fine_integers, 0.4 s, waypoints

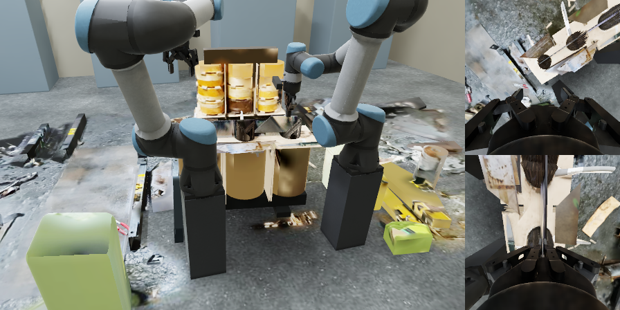R 322 -144 112, 9 -1 -100, 99 -14 9, 3. L 331 321 316, 2 0 -100, -64 -77 -1, 85. Camera -962 444 653, 85 -22 -48, -25 -97 0
32205,-14401,11191,23215,20151,969,288,33085,32114,31612,-29467,10663,-246,8493

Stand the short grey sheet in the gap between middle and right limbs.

31996,-14524,11071,23227,20153,949,34,33082,32116,31604,-29466,10663,-243,8498
